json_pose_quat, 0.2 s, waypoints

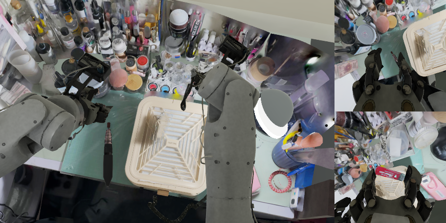R 559 -52 127, 40 11 -91, -38 -89 -27, 82. L 467 208 150, 46 -20 -86, -39 -92 1, 41. Camera 197 3 1027, 30 4 -95, 14 -99 0
{"right": {"position": [0.559, -0.052, 0.127], "rotation": [0.101, -0.953, 0.217, -0.185], "gripper": 0.082}, "left": {"position": [0.467, 0.208, 0.150], "rotation": [0.055, 0.947, -0.189, 0.254], "gripper": 0.041}}

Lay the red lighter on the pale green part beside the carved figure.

{"right": {"position": [0.558, -0.040, 0.139], "rotation": [0.147, -0.960, 0.150, -0.188], "gripper": 0.065}, "left": {"rotation": [0.055, 0.946, -0.196, 0.252], "gripper": 0.042}}
